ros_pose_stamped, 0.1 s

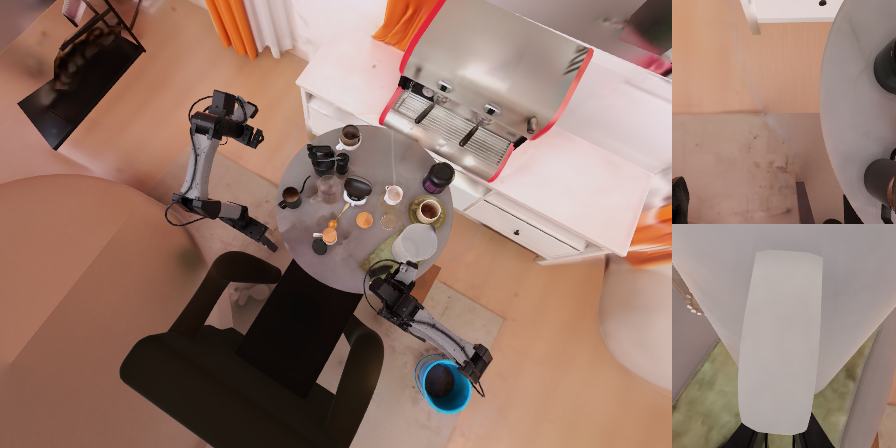R 154 -272 138, 80 11 -58, 13 -99 -1, 15. L 272 451 312, 48 1 -87, 2 -100 0, 98. Camera -78 -115 1263, 22 13 -97, 51 -86 0
right_pose: {position: {x: 0.1541, y: -0.2721, z: 0.1382}, orientation: {x: -0.888, y: -0.054, z: -0.455, w: 0.032}}
right_gripper: {position: 0.0153}
left_pose: {position: {x: 0.2723, y: 0.4512, z: 0.3116}, orientation: {x: -0.968, y: -0.008, z: -0.250, w: 0.004}}
left_gripper: {position: 0.0982}

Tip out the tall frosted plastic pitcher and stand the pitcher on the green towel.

right_pose: {position: {x: 0.1600, y: -0.2785, z: 0.1413}, orientation: {x: -0.879, y: -0.046, z: -0.474, w: 0.012}}
right_gripper: {position: 0.0000}
left_pose: {position: {x: 0.2723, y: 0.4511, z: 0.3117}, orientation: {x: -0.968, y: -0.007, z: -0.251, w: 0.004}}
